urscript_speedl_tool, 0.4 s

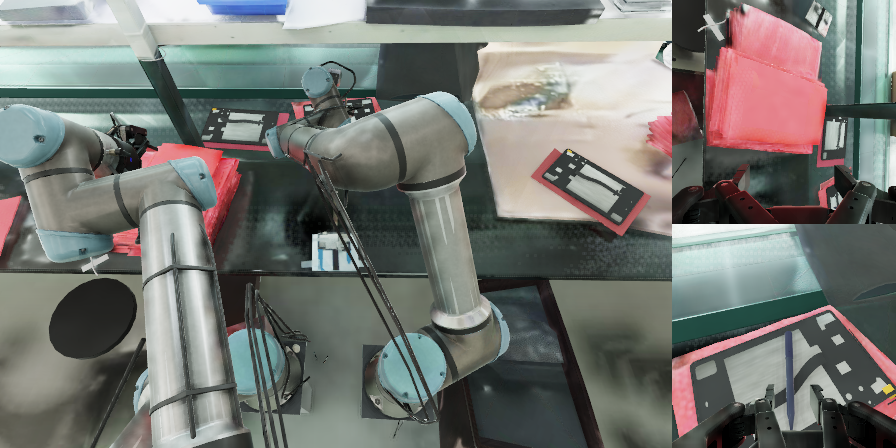R -5 867 918, 17 84 51, 95 -1 -30, 41. L -379 589 465, 0 87 50, 0 -50 87, 88. Camera 930, -1 87 50, 100 1 0

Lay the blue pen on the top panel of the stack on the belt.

speedl(in_tool([-0.104, 0.000, -0.151, -0.01, 0.01, 0.00]), a=5) # right
rq_move(81) # right
speedl(in_tool([0.000, 0.000, 0.000, 0.00, 0.00, 0.00]), a=5) # left
rq_move(0) # left
